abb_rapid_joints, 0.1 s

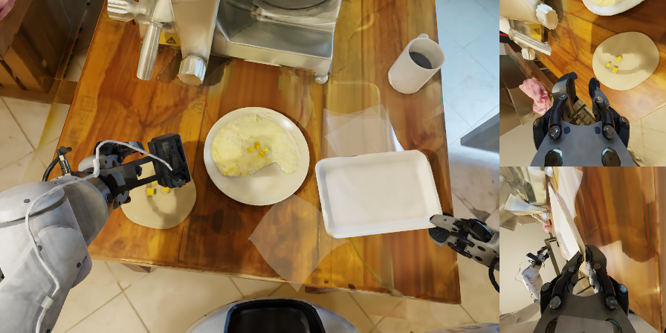R joints -125 -56 101 -117 9 7 38, 292 -222 55, 61 60 -51, -30 -42 -86, 4. L joints 107 -41 -94 -123 94 -37 -31, 385 317 116, 65 -19 -74, -76 -24 -60, 21. Camera 151 197 698, 36 -12 -93, -4 -99 11
T_ROB_R: MoveAbsJ [-125.3,-56.4,101.2,-117.4,9.3,7.2,37.9], vmax, fine, tool0;
T_ROB_R: g_MoveTo 4.1;
T_ROB_L: MoveAbsJ [107.5,-40.9,-93.9,-123.5,94.4,-37.2,-30.8], vmax, fine, tool0;
T_ROB_L: g_MoveTo 20.7;

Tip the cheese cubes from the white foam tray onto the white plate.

T_ROB_R: MoveAbsJ [-125.2,-55.8,102.0,-113.5,12.7,6.4,41.1], vmax, fine, tool0;
T_ROB_R: g_MoveTo 0.5;
T_ROB_L: MoveAbsJ [108.0,-37.6,-91.1,-124.1,98.2,-36.8,-29.8], vmax, fine, tool0;
T_ROB_L: g_MoveTo 19.9;
